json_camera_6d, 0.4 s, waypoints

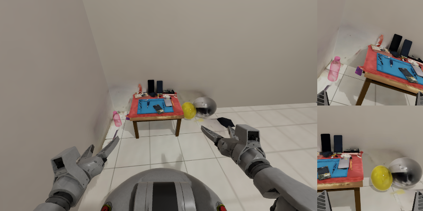R 278 111 531, 1 -27 96, 100 2 -1, 119. L -250 174 507, -2 -27 96, 94 -32 -8, 119. Base. Camera 668, 0 -81 -59
{"right": {"position": [0.278, 0.111, 0.531], "rotation": [0.015, -0.963, -0.268, 1.000, 0.018, -0.009], "gripper": 0.119}, "left": {"position": [-0.250, 0.174, 0.507], "rotation": [-0.332, -0.906, -0.262, 0.943, -0.323, -0.076], "gripper": 0.119}, "base": [0.000, 0.000, 0.000]}

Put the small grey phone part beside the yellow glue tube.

{"right": {"position": [0.278, 0.110, 0.531], "rotation": [0.015, -0.963, -0.269, 1.000, 0.018, -0.009], "gripper": 0.119}, "left": {"position": [-0.250, 0.174, 0.507], "rotation": [-0.332, -0.906, -0.262, 0.943, -0.323, -0.076], "gripper": 0.119}, "base": [0.020, -0.004, 0.008]}
